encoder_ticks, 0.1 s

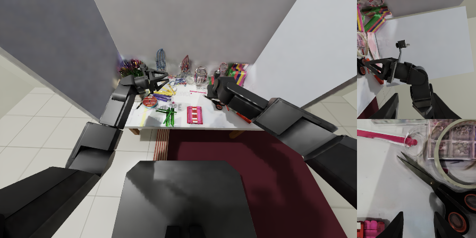R joints -44 27 60 -86 -49 -48 67, 643 -179 77, 41 -1 -91, -1 -100 0, 31. L joints 26 -18 -16 82 112 3 -59, 617 81 227, 30 -95 6, -17 1 98, 35. Torso joints 280. Base. Camera 219 26 528, 51 0 -86, 0 -100 0
1544,2360,2727,1074,1492,1507,2815,31,2349,1839,1860,2984,3325,2088,1372,35,280,0,0,2048

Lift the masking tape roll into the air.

1539,2372,2712,1098,1475,1543,2800,30,2349,1839,1860,2984,3325,2088,1372,35,280,0,0,2048
